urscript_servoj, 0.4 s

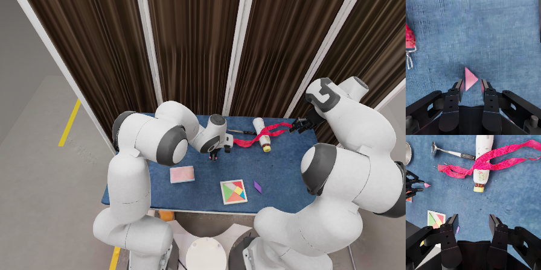R joints -43 3 20 -120 19 113 -93, 505 -385 269, 0 35 -94, 28 -90 -33, 50. L joints -9 24 -18 -131 16 154 6, 459 -4 41, 0 0 -100, -100 3 0, 30. Camera -127 35 1111, 56 2 -83, 7 -100 2
servoj([-0.7479, 0.0581, 0.3508, -2.0899, 0.3329, 1.9775, -1.6163]) # right
rq_move(104) # right
servoj([-0.1655, 0.4244, -0.3128, -2.2940, 0.2876, 2.6793, 0.1071]) # left
rq_move(165) # left

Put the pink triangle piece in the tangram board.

servoj([-0.1736, 0.4312, -0.3057, -2.2914, 0.2931, 2.6880, 0.1005]) # left
